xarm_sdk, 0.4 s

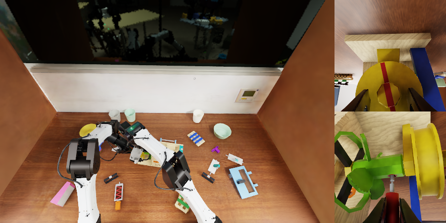R 390 62 116, 30 -20 -93, 38 92 -7, 11. L 392 125 76, -10 -72 -68, 99 -15 1, 35. Camera -57 -32 886, 69 -3 -73, -1 -100 3
right.set_servo_cartesian([389.6, 62.1, 116.1, -175.6, 20.8, 158.9])
right.set_gripper_position(99)
left.set_servo_cartesian([391.7, 125.1, 76.2, 179.1, 46.8, 80.9])
left.set_gripper_position(320)

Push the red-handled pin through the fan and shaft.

right.set_servo_cartesian([389.3, 62.2, 113.4, -175.3, 20.6, 159.0])
right.set_gripper_position(0)
left.set_servo_cartesian([391.7, 125.1, 76.1, 179.2, 46.7, 80.9])
left.set_gripper_position(321)
